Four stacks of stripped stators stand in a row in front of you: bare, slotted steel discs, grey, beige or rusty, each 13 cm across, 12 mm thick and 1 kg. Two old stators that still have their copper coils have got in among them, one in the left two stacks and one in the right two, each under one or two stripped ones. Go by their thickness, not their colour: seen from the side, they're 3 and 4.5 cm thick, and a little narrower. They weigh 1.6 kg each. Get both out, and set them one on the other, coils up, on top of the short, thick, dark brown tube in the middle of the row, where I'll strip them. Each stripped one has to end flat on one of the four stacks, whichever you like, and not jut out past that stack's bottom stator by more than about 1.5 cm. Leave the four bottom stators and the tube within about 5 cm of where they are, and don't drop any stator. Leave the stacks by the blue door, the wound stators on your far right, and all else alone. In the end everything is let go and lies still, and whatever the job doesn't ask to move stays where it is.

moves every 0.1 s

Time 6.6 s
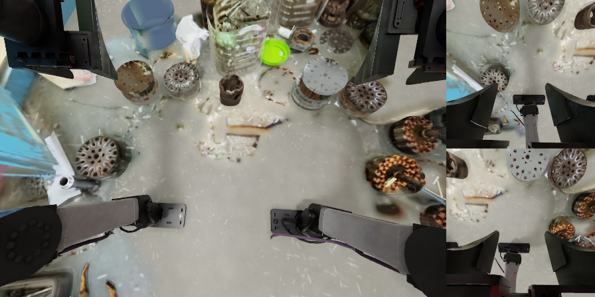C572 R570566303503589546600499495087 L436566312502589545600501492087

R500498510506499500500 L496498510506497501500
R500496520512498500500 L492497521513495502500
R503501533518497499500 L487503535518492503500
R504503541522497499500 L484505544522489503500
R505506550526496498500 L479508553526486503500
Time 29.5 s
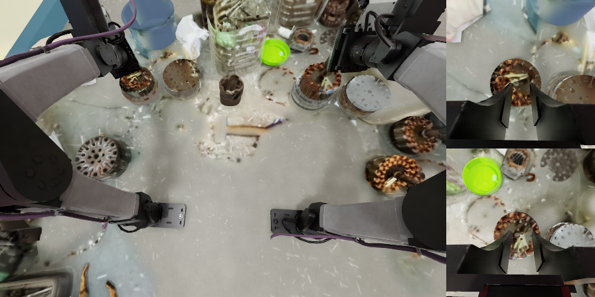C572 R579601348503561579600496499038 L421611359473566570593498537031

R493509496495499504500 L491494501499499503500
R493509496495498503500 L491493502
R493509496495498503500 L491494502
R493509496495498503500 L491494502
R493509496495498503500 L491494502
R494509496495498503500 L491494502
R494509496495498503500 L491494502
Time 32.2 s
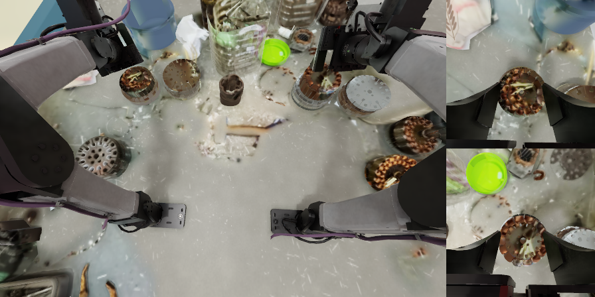C572 R575606353498565576600499503083 L416610364470566569592501539081

R504510538505503497506 L494514536505504498511
R506509535506504497500 L495514532505504498500
R505514519503504497500 L500519518502504497500
R505519507501503498500 L505524508500504497500
R505524496497503498500 L509526498497505496500
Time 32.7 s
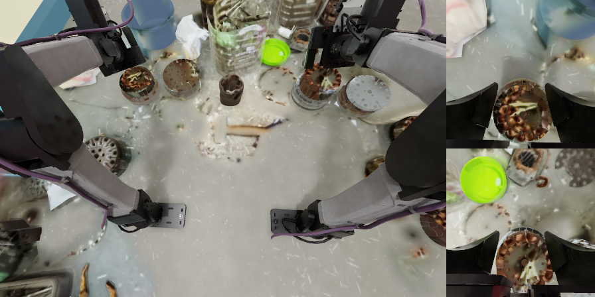C572 R575613361498565576600499503086 L413619370470567567592502539086

R504531488493503499500 L511529492495505495500
R503544471484504500500 L516540476487505493500
R501558454475504501500 L520554461479505491500
R500571436467505502500 L525567444471505489500
R498583420459505503500 L529580428463506487500
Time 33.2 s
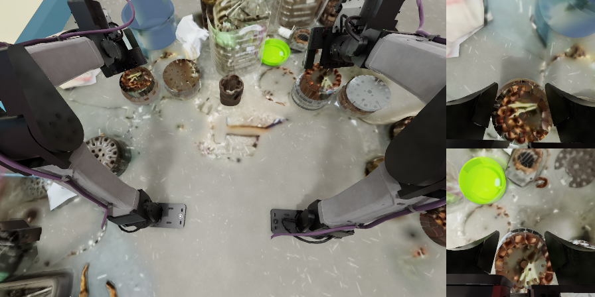C572 R575613361499565576600498503086 L413620370471568567592501538086

R499572423463505503500 L529568431467505489500
R499560425467505503500 L528556434471505490500
R497560418468504505500 L531555428471505492500
R497558412469503506500 L532555421471504493500
R497559405468504507500 L533555413470504494500
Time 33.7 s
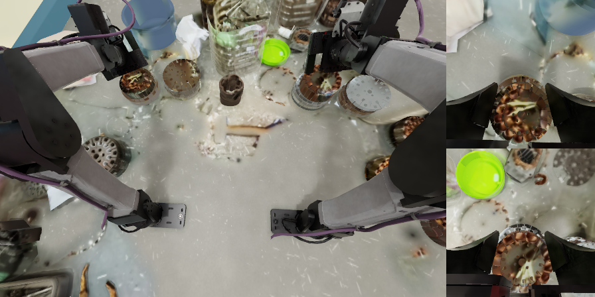C572 R576613357500564577600495504087 L414620367472567568592499539087

R495559402467504508500 L535555409470504494500
R494559402467504507500 L536556408469504493500
R495560403467504507500 L535557409468504493500
R496558415469504506500 L532556419470504493500
R497556426470504506500 L529556427471504493500
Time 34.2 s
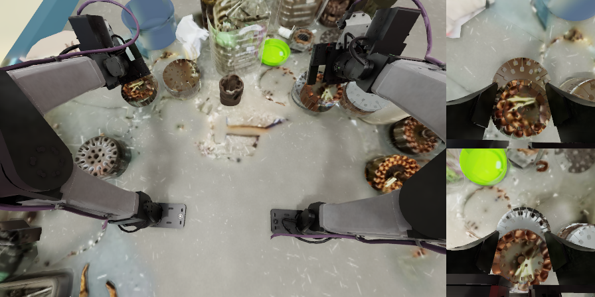C572 R575613348499564577600496505087 L418619358471566569592499539087

R500529458483503504500 L521537452481503495500
R504501485496502502500 L515518475490502497500
R504489490499501500500 L511497489497501498500
R505477494501501498500 L508475502505501499500
R504471490499498493500 L509470498503498493500
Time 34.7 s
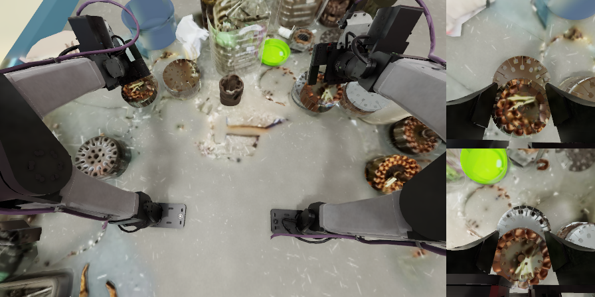C572 R575612347498565576600497505087 L418618357471566569592499540087

R504466487498494488500 L510467494502496488500
R503462483505488480500 L511464491509490483500
R504463479511483475500 L513467486515487481500
R502468467515478468500 L515469475522480476500
R503475459516475463500 L517473466527476473500
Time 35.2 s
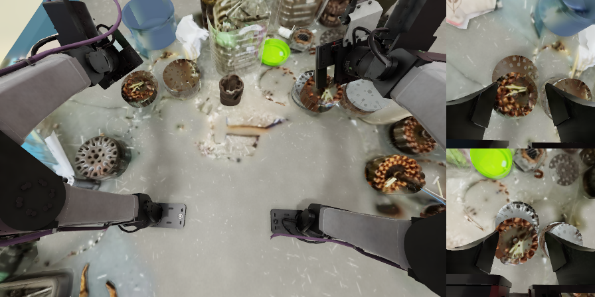C572 R575601338499561579594475521087 L420607352470563572583479552087

R504480460516474460500 L521478463529475469500
R507480465517473457500 L522478466531474467500
R508483472515473456500 L521482474530474465500
R509487476513474455500 L519487479528475463500
R512488481511475455500 L519490485526476461500
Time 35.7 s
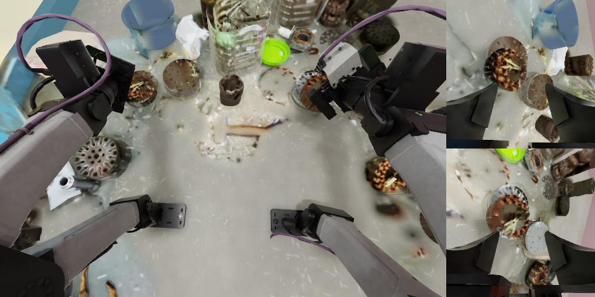C572 R574599323497552585562434543087 L425603337468554578547438562087

R512489483511476454500 L519492486526476460500
R511486487512479457500 L518488490526478463500
R508483491514482461500 L516484492527481466500
R506488496518486466500 L510485496529485471500
R505495498521489470500 L506489497530488476500
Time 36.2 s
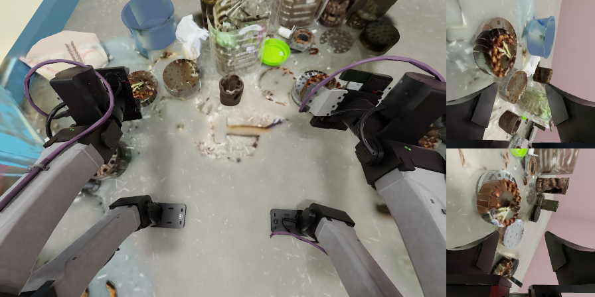C572 R576599318497546589517413545087 L429602333468546583503413550087

R502519498518492475500 L503512497526490481500
R501534499515493479500 L502529497522492484500
R500529501515495484500 L501530497519495489500
R498517501515496487500 L500522496517497492500
R501497508517500491500 L500497508519500497500
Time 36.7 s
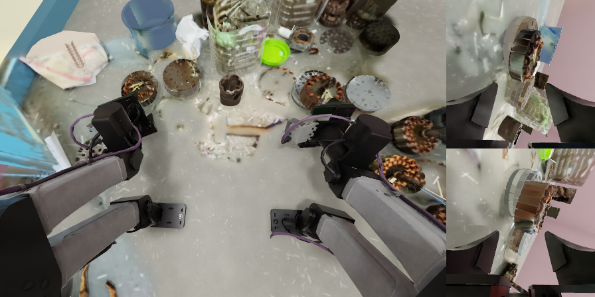C572 R575620315497544590500410544087 L429621329466543584486410541087

R506486514518503494500 L502484519519504500500
R507483521516504496500 L500482523515504501500
R508481523514505496500 L500485522512505501500
R507480524512505497500 L500482525510505501500
R508477527512504497500 L499486525509505501500
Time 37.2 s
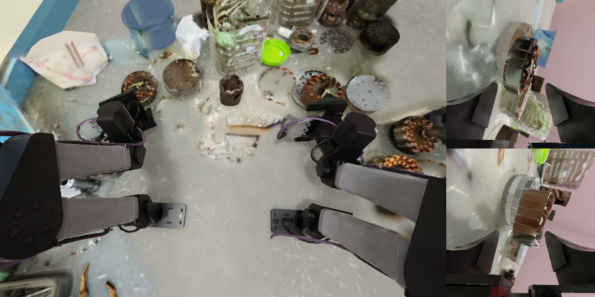C572 R574622323496539592498408538087 L425622336465537586486407534087

R508478525511504498500 L500487522507505500500
R506484520508504498500 L501490518506505500500
R505485512507504498500 L503490512506505500500
R505486507506504498500 L506491507505505500500
R505491500504503499500 L505497501502503500500
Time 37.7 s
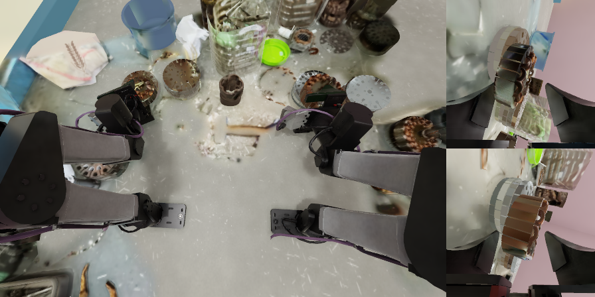C572 R574621328496537593498407536087 L423622341464536586487407534087

R504497497502502500500 L502500498500501500500
R504497497 L502500498
R505497497 L503500498
R504497497 L503500498
R504497497 L503499499
R504497497 L503499498
R504496497 L504499498
R503497498 L503499499
R503497498 L504499499
R503497498 L504499499
R503497498 L503499499
R503497498 L503499499
R503496498 L504499499
R503497498 L504499499
R502498497 L503499499
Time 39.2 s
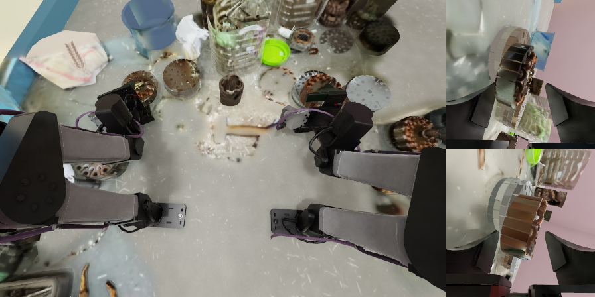C572 R574621329497536593499407536087 L423622341464536586487407534087

R502498497 L503499499
R502499497 L504499499
R502499497 L503499499
R502499497 L503499499
R502499497 L504499499
R502499497 L504499499
R502499497 L503499499
R502499498 L504499499
R502499498 L504499499
R502499498 L504499499
R502499498 L503499499
R502499498 L504499499
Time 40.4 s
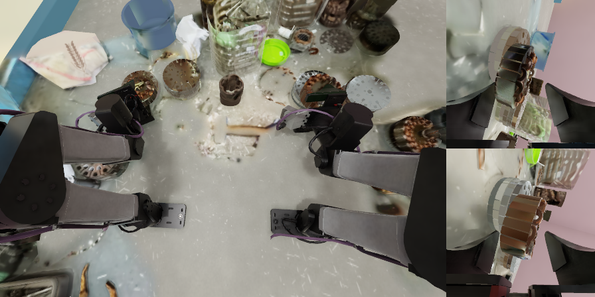C572 R574621329497535594499406535087 L423622341464536586487407534087

R502499498 L501498499502501500460
R502499498 L498497500503502500460
R502499498 L498486501509501502460
R502499498 L498464506519501504460
R502499498 L499446507527501507460
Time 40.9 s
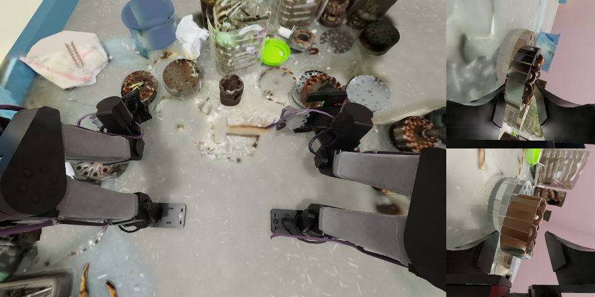C572 R574621328497535593499406535087 L422625340465538585487408536047

R502499498 L500429507533501508460
R502499498 L500421507535501508460
R502498499 L501416508535501508460
R501497500 L501419509532501506462
R501497501 L501424508529501505465
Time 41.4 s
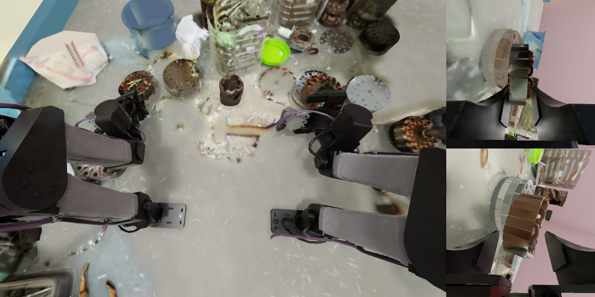C572 R575621328497536593499407536087 L422619340463528589492404526032

R501497501 L501424507528501504468
R500497501 L500419508529501504468
R500497500 L500412508531501505468
R500497500 L500406509533501506490
R500497501 L500407510534500505490
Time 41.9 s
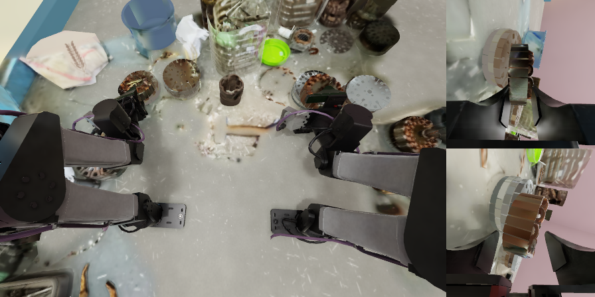C572 R575621328497536593499407536087 L422619340464529589493404528032

R500497501 L499408510534500505490
R500497501 L499409511535500504490
R500497501 L499409511535500504490
R500497501 L499408511535500504490
R500497501 L499409511535500504490
R500497501 L499409511535500504490
R500497501 L499409511535500504490
R500497501 L499409511535500504490
R500497501 L499409511535500504490
L499409511535500504490
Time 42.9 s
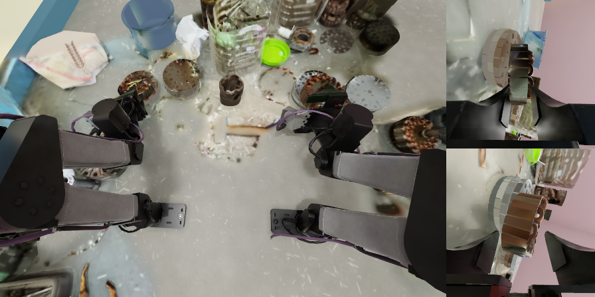C572 R575621328497535594499406535087 L422618339464529589494404529032

L499411511535500504490
L499413511534500504490
L499413512535500504490
L499413512535500504490
L499413512535500504490
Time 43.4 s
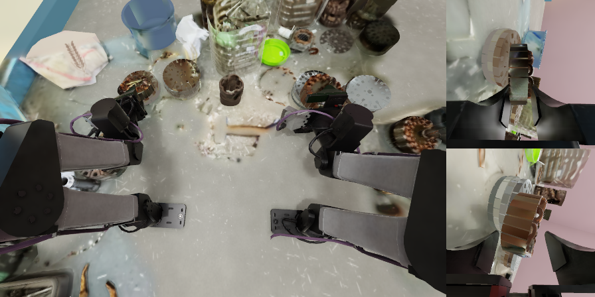C572 R575621328498535594499406535087 L422618339464529588494405529032

L499413512535500504490
L499414512535500504490
L499413512535500504490
L499414512535500504490
L499414512535500504490
L499413513535500504490
L499413513535500504490
L499414513535500504490
L499413513535500504490
L499413513535500504490
L499414512535500504490
L499414513535500504490
L499413513535500504490
L499413513535500504490
L499413513535500504490
L499414513535500504490
L499414512535500504490
L498414513535500504490
L498414513535500504490
L499414513535500504490
L499414513535500504490
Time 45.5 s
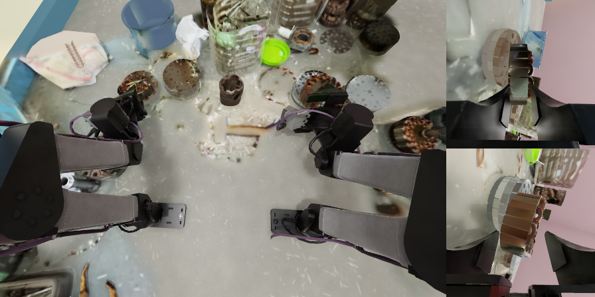C572 R575620328498535594499406535087 L422618339464530588494405530032

L499414513535500504490
L498414513535500504490
L498414513536500504490
L499414513536500504490
L499414513536500504490
L499414513536500504490
L498414513536500504490
L498414513536500504490
L498415513535500504490
L499415513535500504490
L499415513535500504490
L499415513535500504490
L498415513536500504490
L498415513536500504490
L498415513535500504490
L498416513535500504490
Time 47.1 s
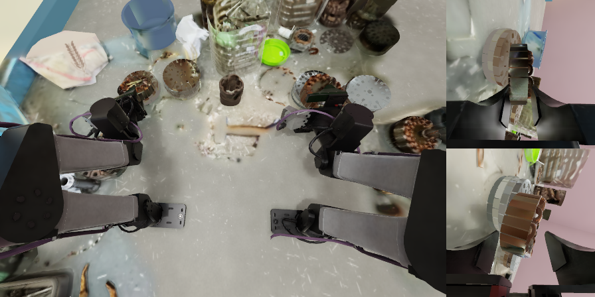C572 R575620328498535594499406535087 L422618339464530588494405530032

L498399514540500504490
L499383515545501504490
L499377513545500506490
L498373511546499507490
L498373510546499507490
